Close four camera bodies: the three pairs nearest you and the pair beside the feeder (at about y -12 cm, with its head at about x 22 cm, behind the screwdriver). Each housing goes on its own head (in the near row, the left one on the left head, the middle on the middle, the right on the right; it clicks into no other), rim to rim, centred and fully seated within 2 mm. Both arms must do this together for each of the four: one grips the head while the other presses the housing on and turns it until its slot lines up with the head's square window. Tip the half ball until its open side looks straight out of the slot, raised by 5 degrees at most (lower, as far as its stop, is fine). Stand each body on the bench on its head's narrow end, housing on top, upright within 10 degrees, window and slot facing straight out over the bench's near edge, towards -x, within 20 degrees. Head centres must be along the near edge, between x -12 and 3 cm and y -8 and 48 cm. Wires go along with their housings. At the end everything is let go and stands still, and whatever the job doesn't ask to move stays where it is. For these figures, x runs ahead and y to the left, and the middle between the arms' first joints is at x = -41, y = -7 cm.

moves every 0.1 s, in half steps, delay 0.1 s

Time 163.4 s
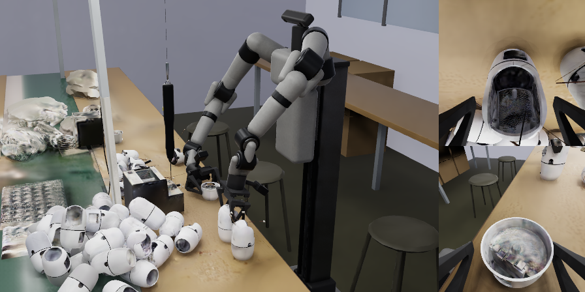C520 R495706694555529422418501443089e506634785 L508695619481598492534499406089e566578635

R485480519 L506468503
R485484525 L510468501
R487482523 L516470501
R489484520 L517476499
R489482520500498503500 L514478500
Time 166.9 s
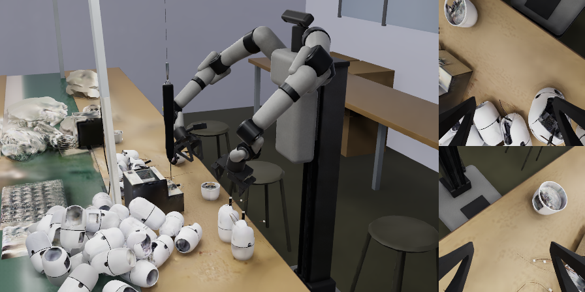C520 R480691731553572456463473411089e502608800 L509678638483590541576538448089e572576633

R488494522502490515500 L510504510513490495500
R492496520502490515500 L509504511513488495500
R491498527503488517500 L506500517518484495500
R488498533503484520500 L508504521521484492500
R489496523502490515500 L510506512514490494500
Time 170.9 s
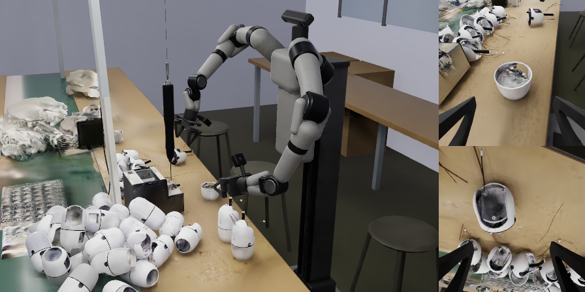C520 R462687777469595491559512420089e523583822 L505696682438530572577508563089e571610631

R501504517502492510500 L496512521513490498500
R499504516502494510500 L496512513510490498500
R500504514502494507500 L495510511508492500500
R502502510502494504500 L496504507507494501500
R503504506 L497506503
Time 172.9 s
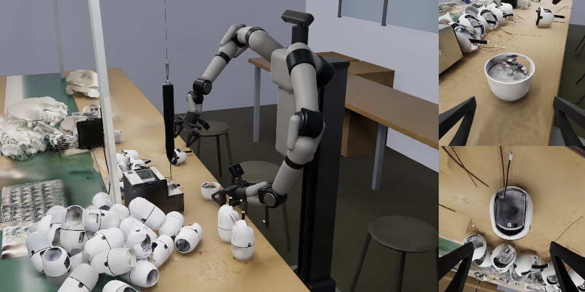C520 R460691782459591490564521426089e525583823 L502706687432525569571500570089e569623635

R499504501 L500496503
R500504500
R500504500 L501496501
hold
hold
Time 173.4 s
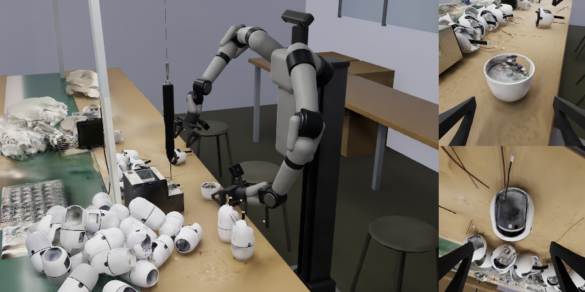C520 R459692783459591491564521426089e524584823 L502706688432524569571501570089e569623635

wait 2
R500512500501498501500 L492502503501498499500
R499524501 L483504509
R499532501503500500500 L476506514
R499530501504502501500 L476508514501498499500
R497518500 L485508508
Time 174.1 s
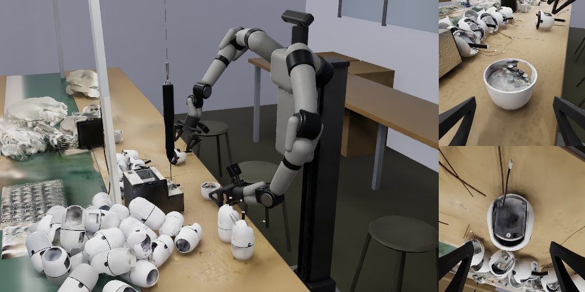C520 R459696783459591491565522427089e523587823 L499706690432523570571500570089e568625636

R496516502 L490510507
R492516503 L489510506
R492518503 L486510509
R492516500 L486508512
R489512503 L489508509
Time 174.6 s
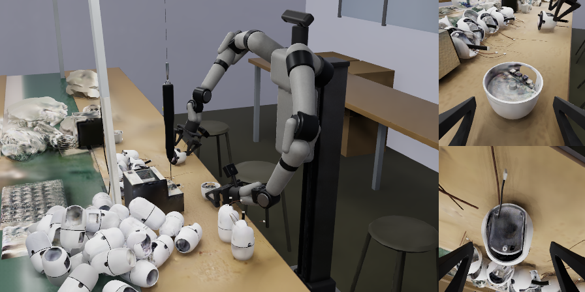C520 R459701783459591492564523427089e522590822 L497707692432522570571500570089e566626637

R492512503 L489508506
R493510502 L489508503
R493508499 L492506503
R492506500 L493506504
R492506500 L494506503
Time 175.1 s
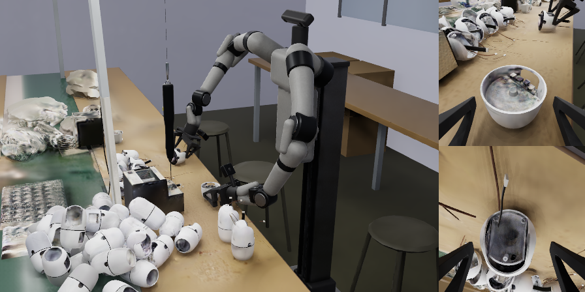C520 R458704783459591492564523427089e520593821 L495707694432522570571500570089e565627638

R493506502 L493506504
R494508500 L492508503
R494508500 L492508503
R494506500 L493506502
R493506499 L493506502
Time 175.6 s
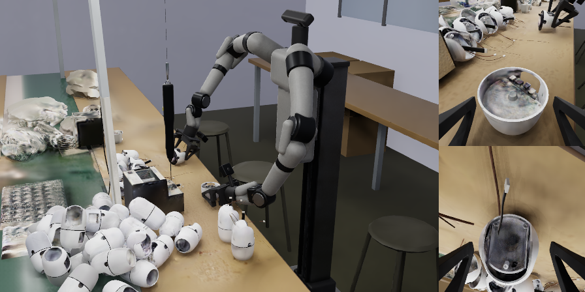C520 R457706784458591493564524427089e520595821 L494708695432522570572500570089e564628639

R492506500 L493506502
R493508499 L492506503
R496508499 L492508503
R496506499 L493506502
R496502499 L496506499
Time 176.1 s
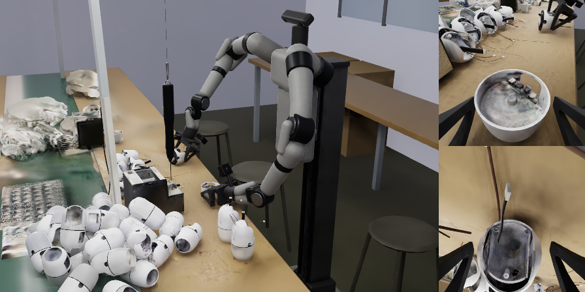C520 R457709784458591493564524427089e519596821 L492708696432522570572500570089e563629640

R496498499 L497506497
R496496499 L497504497
R496496499 L497504497
R497498500 L497504497
hold
hold
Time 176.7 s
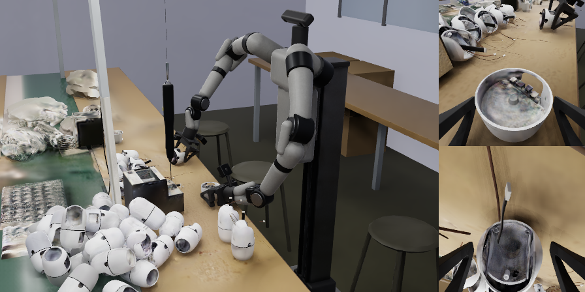C520 R456709784458590493564524427089e519597821 L492709696432523569571500570089e563629640

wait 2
R500500500500500500493 L500500500500500500493
R500500500500500500493 L500500500500500500493
R500500500500500500486 L500500500500500500486
R500498500500500500486 L500500500501500501486
R500498500500500500486 L500500500500500500486
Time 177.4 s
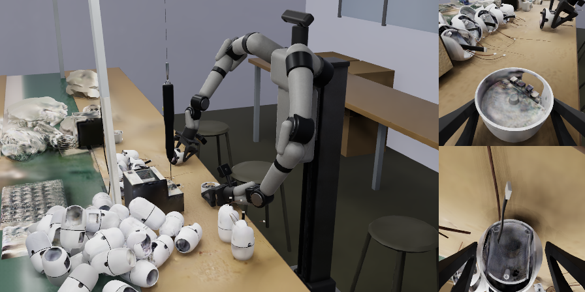C520 R456709784458590493564524427074e519597821 L492709696432523569571499570074e563629640

R500500500500500500486 L500500500500500500486
R501500499500500500486 L501498501500500500486
R500500500500500500486 L501500499500500500493
R500500500500500500493 L501500499500500500493
R500500500500500500493 L500500500500500500493
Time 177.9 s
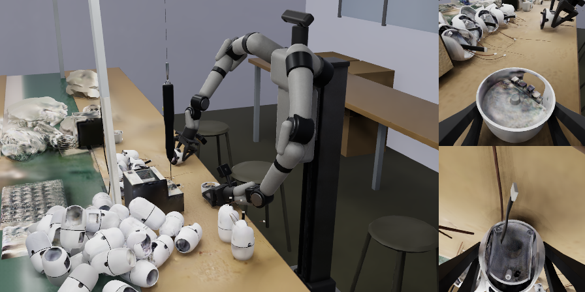C520 R456709784458590493564524427067e519597821 L492709696432523569571499570068e563629640

R504488498500500500493
R507478498
R507468498
R504466504
R504474504
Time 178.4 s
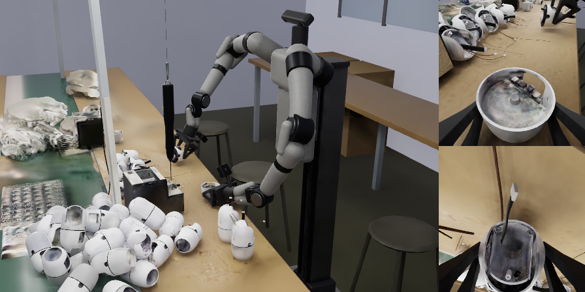C520 R457705782458590491565523427067e520594821 L492709696432523569571499570068e563629640

R506476505
R507474504
R504468504
R503468506
R503468506
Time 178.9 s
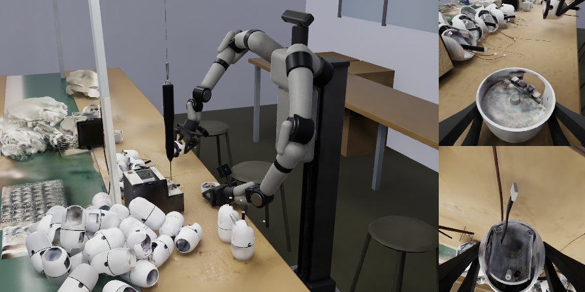C520 R458698782458590491565523427067e522589822 L492709696432523569571499570068e563629640

R506468505
R506468505
R504474504501502499490
R506478497501508493490
R511480488498512487490
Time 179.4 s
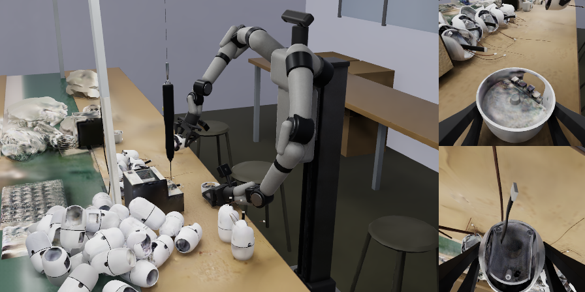C520 R460692782459591491564522427067e524584823 L492709696432523569571499570068e563629640

R508476480497512489490
R504474479495512490490
R504484484497506494490
R504492481497508492490
R509496476497514486490
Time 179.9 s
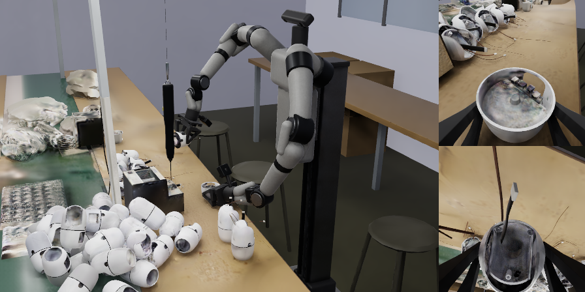C520 R462688778467594492559514420067e524582822 L492709696432523569571499570068e563629640

R507492469494518483490
R502494480497512489490
R502496483497512489490
R509498478497514483490
R508498471495516482490
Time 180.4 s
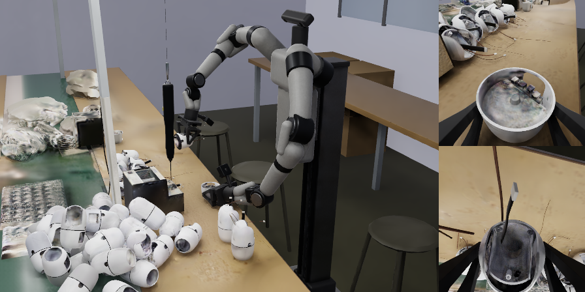C520 R465687772478597490550502413067e522584821 L492709696432523569571499570068e563629640

R502498480497510489490
R505498480497510489490
R509498478495516485490
R509496470494518483490
R505496480497510489490
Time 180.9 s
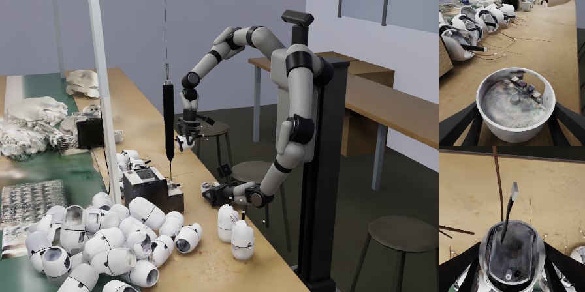C520 R467687766490599487538492408067e518586819 L492709696432523569571499570068e563629640

R506498481498510487490
R508498477495514485490
R509496470492516482490
R506496479495510487490
R505496480498510487490
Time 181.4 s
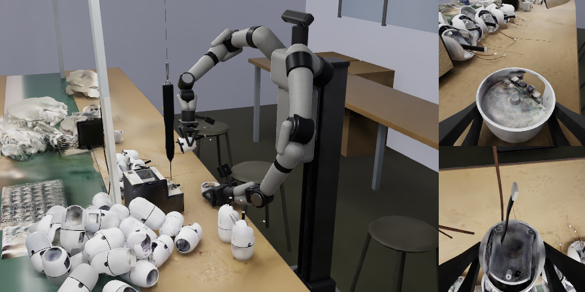C520 R469686761500598483525483405067e516588817 L492709696432523569571499570068e563629640

R509496476495512485490
R510496469494514483490
R508498480497510489490
R508498480497510486490
R509498476494514483490
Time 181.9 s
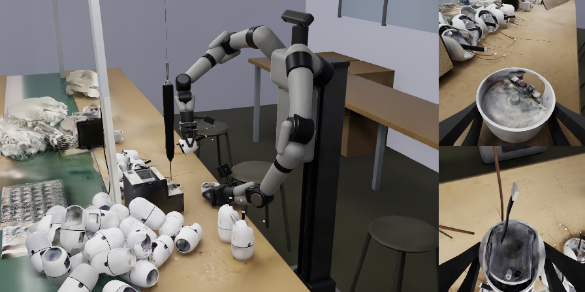C520 R471686755509597478512477404067e514590816 L492709696432523569571499570068e563629640

R512498470494516480490
R509498478495510487490
R509498481497510489490
R512498476495514485490
R512498470494516480490
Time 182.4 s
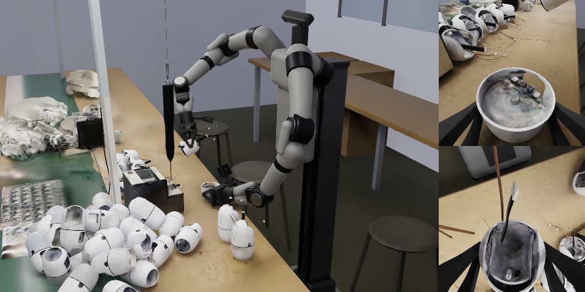C520 R473685750519594471498471404067e512592814 L492709696432523569571499570068e563629640

R508500480497510486490
R509502481497510486490
R512502476495514485490
R513500468494516480490
R513502480497510486490
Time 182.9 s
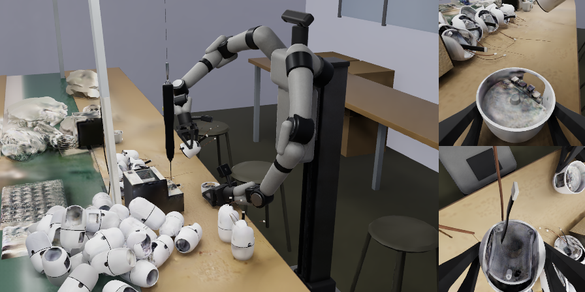C520 R475684743526589463482467407067e510594813 L492709696432523569571499570068e563629640

R512502481497512486490
R513500477494514483490
R515500470494516480490
R512504481497510486490
R513502480497510486490
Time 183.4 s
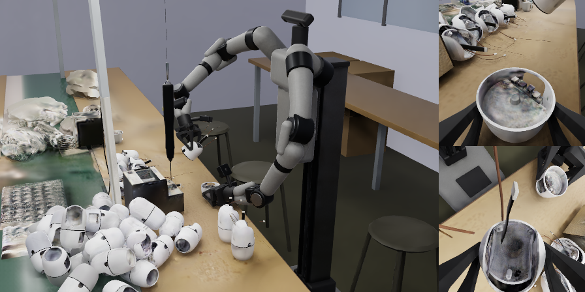C520 R477684737532583455468465412067e510596812 L492709696432523569571499570068e563629640

R512500476495514482490
R515500470494516480490
R512504481497510486490
R514502483495510485490
R513500474495514482490
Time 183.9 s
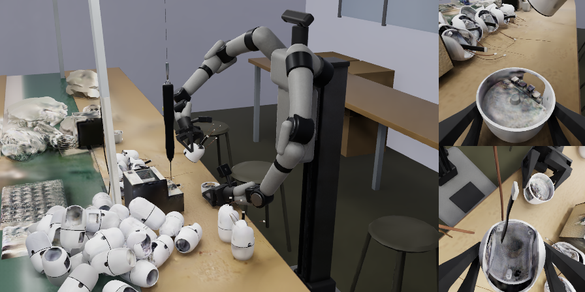C520 R479683732537577448454466418067e509599811 L492709696432523569571499570068e563629640

R516502471494516480490
R515502478495510485490
R513500480494510486490
R513496471494514483490
R516498468492516479490
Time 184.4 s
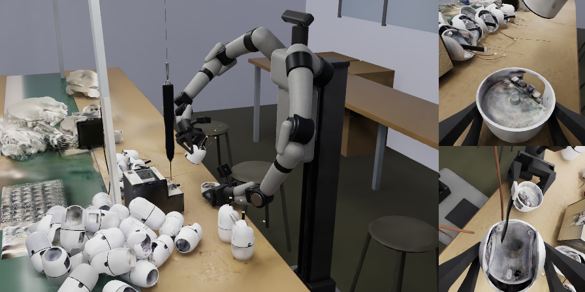C520 R481683727539570440440470426067e509601810 L492709696432523569571499570068e563629640

R515498473494510486490
R513498474494510486490
R515494470491514483490
R517494464491516481490
R516498474494510486490
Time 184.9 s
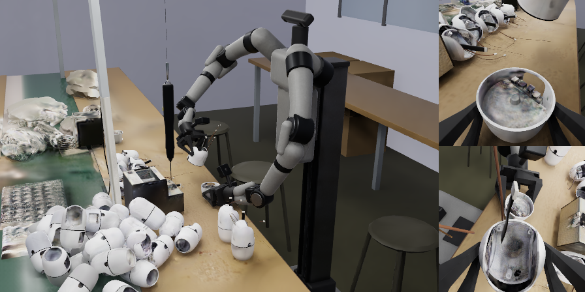C520 R483683721540561432428475435067e509603810 L492709696432523569571499570068e563629640

R510496474494512486490
R510494469491516483490
R517496464489516479490
R516498474492510485490
R513498474494510486490
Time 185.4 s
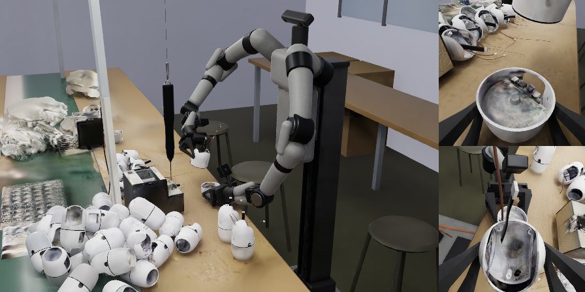C520 R485683715539552424418481446067e509606810 L492709696432523569571499570068e563629640

R512494470492514485490
R514492464491516481490
R516498474492510485490
R513498474494510489490
R513496468494510489490
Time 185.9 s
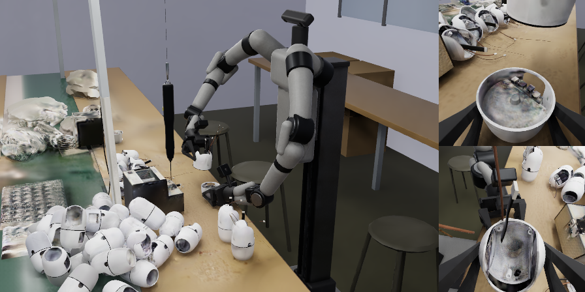C520 R487682710536544418411489456067e509609809 L492709696432523569571499570068e563629640

R516494463494510486490
R516496463492510485490
R516496468493510488490
R515500470495506490490
R515500470497502494490
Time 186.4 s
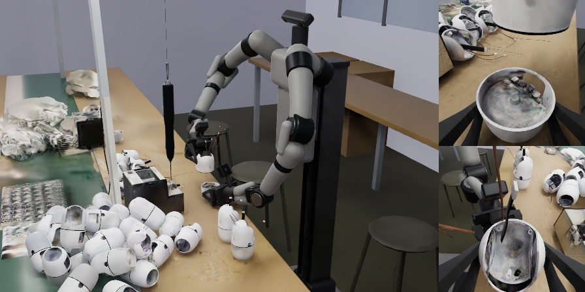C520 R489682703532538413407496464067e509612808 L492709696432523569571499570068e563629640

R513498468
R513500471497502497490
R515502473
R515502475
R512500478497500497490
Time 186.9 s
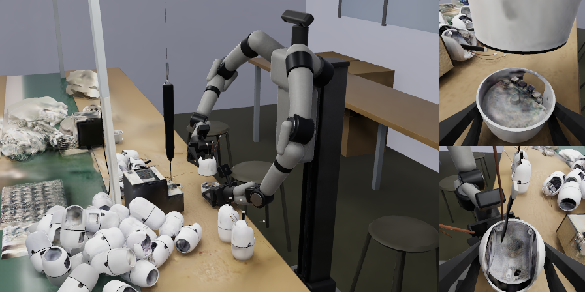C520 R491683697531536412406497466067e508615805 L492709696432523569571499570068e563629640

R509500481
R509502481
R507500487
R505504491
R504510496
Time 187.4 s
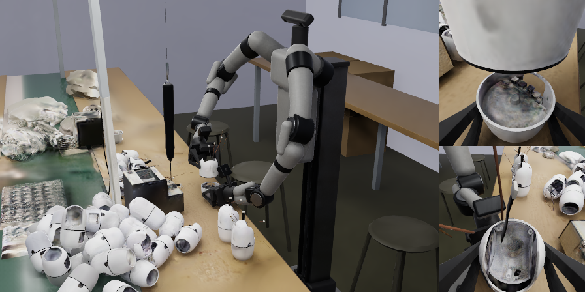C520 R492683694531535412406498466067e508617804 L492709696432523569571499570068e563629640

R505510494
R503510494
R503510494
R503510494
R501508496
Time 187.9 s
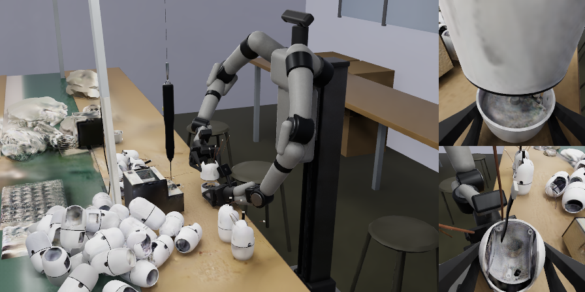C520 R493686693532535412406498466067e508619803 L492709696432523569571499570068e563629640

R500506494
R500506494
R501506493
R501508493
R501506493
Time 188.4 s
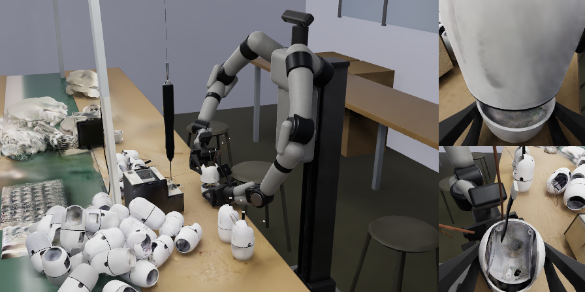C520 R493689693531536412406499466067e508621802 L492709696432523569571499570068e563629640

R501500496
R501496496
R500496497
R500496497
R500496497
R500498497
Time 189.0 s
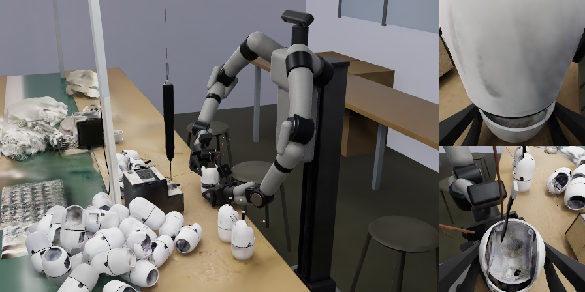C520 R493689692531535412406499466067e508622802 L492709696432523569571499570068e563629640

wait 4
R502506504496500499490
R502510507493500499490
R504514507
R507514504
R504510498
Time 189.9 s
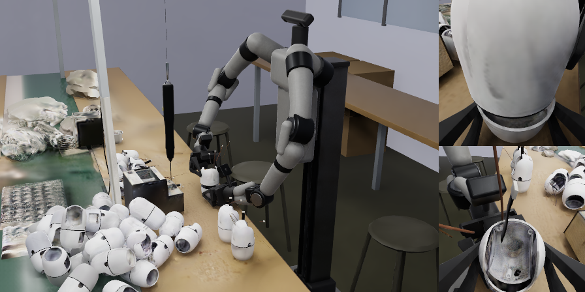C520 R493691693530532410406497467067e509624801 L492709696432523569571499570068e563629640

R503512500
R500516503
R500520506
R502522507
R503522506
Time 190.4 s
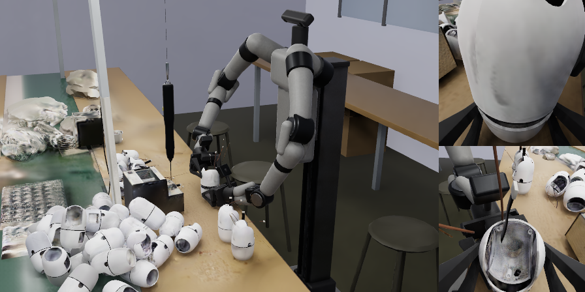C520 R493692693531531410406496466067e509626801 L491709695431523568570500571068e563629640

R504514507
R504516507
R506516508
R507520510
R507514510
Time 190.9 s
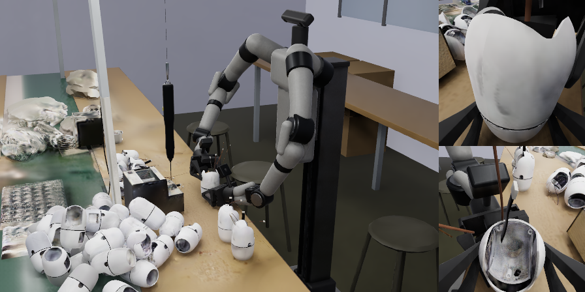C520 R493694693531531410406496466067e509627800 L491709696431523569570500571068e563629640

R505514510
R505514510
R504512507503508500490
R503510506504514498490
R502508504504524498490
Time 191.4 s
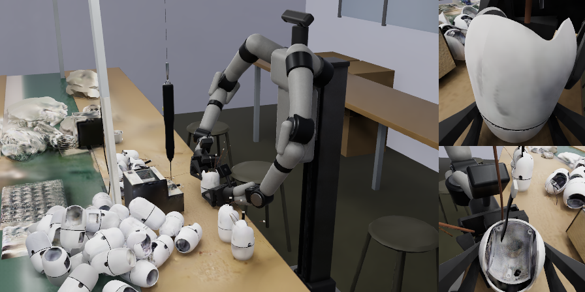C520 R493694693528530409405496469067e510627801 L491709695431523569570500571068e563629640

R500506503503528497490
R499506501503526497490
R497504500503520497490
R499504501504512498490
R500506503504506498490
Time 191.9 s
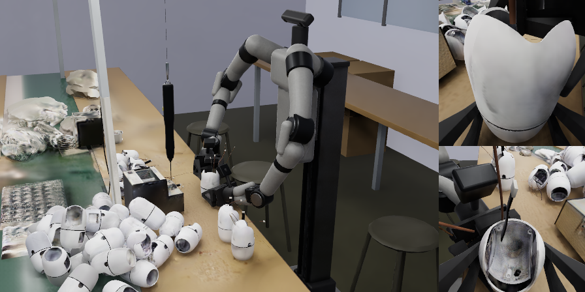C520 R493694692511530405401496487067e512627803 L491709695431523569570500571068e563629640

R500506503
R500506503
R499506504
R499506504
R500504503
R500504503
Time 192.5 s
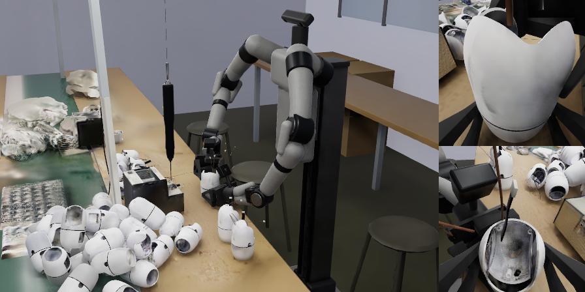C520 R493694692510531405401497489067e512627803 L491709695431523568570500571068e563629640

R500504503
R501504501
hold
R501502501500500500521
R501502501500500500521
R501502501500498500516
hold
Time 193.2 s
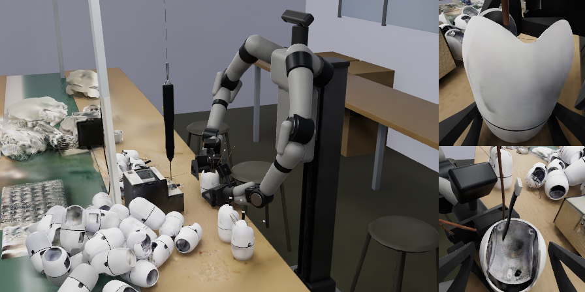C520 R493694692510531406401497489086e512627803 L491709695431523569570500571068e563629640

hold
hold
hold
R500496506
R498496511
R495492520
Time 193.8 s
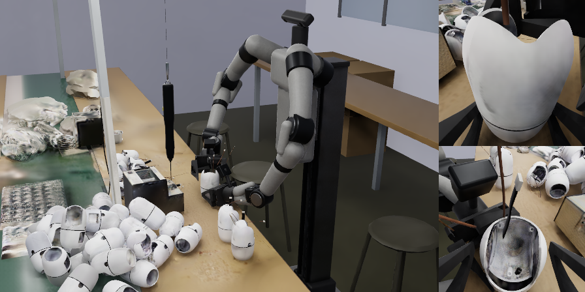C520 R493695693510532406401497489087e512627804 L491709696431523569570500571068e563629640

R495488523
R494484524
R495484523
R495484520
R498486520499502499500
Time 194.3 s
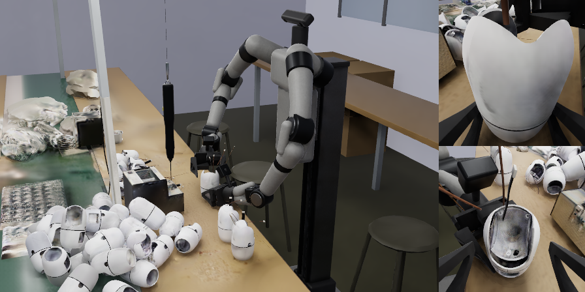C520 R492694699510533406401497489087e513624807 L491709696431523569570500571068e563629640

R498486517
R499488516
R498488514499502501500
R499488513
R498488511500502500500
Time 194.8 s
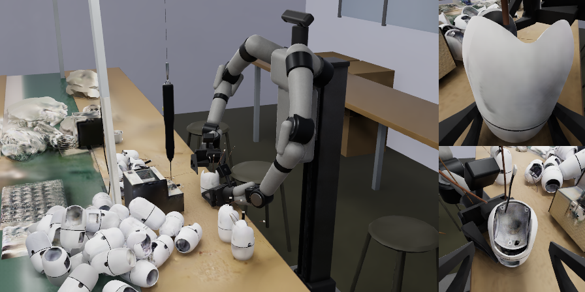C520 R492693703509533406401498490087e514621809 L491709696431523569570500571068e563629640

R496488510
R497490509500504500500
R497492509500506500500
R499492507500506500500
R497492509500506500500
